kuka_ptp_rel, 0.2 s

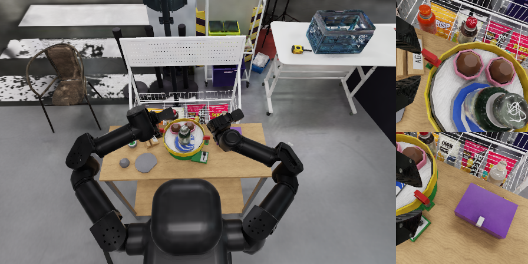R joints -78 -43 74 -112 -158 -40 -88, 538 -127 291, 36 6 -93, -83 -45 -34, 37. L joints -96 38 -86 -102 41 78 -38, 570 158 274, 36 -11 -93, -89 -34 -31, 37. Camera -147 -31 1361, 54 -1 -84, -2 -100 1

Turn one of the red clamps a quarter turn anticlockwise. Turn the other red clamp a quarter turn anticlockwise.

R: PTP_REL {A1 -1.60, A2 0.89, A3 1.12, A4 1.92, A5 -4.04, A6 -2.77, A7 1.03}
R: GRIP(36.5)
L: PTP_REL {A1 -3.43, A2 -3.43, A3 -5.12, A4 4.67, A5 -2.27, A6 -3.01, A7 -5.91}
L: GRIP(36.2)
